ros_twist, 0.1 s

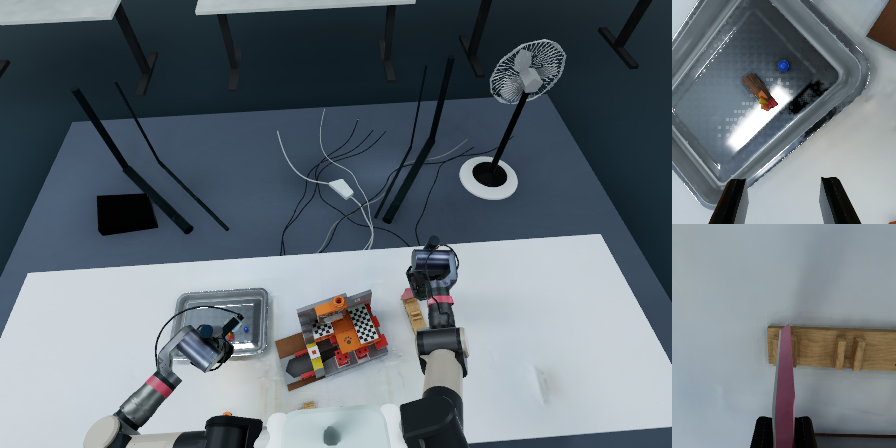R 506 -323 131, 9 7 -99, -98 -16 -10, 10. L 346 344 169, 35 0 -94, -66 -71 -25, 46. Camera -96 -14 1426, 57 -3 -82, -8 -100 -2

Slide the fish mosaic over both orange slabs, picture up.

right_twist: {linear: {x: 0.001, y: 0.000, z: 0.150}, angular: {x: 0.00, y: 0.00, z: 0.00}}
right_gripper: {position: 0.000}
left_twist: {linear: {x: 0.000, y: 0.000, z: 0.000}, angular: {x: 0.00, y: 0.00, z: 0.00}}
left_gripper: {position: 0.046}
